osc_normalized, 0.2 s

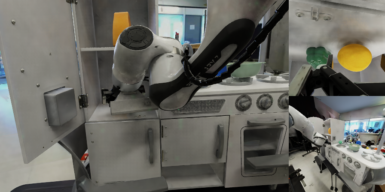R 882 277 41, 78 -1 -63, 2 100 0, 75. Camera 207 406 231, 92 -30 -24, -32 -95 -4

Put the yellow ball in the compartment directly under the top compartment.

[-0.197, 0.007, 0.180, 0.000, -0.004, 0.003, -0.71]
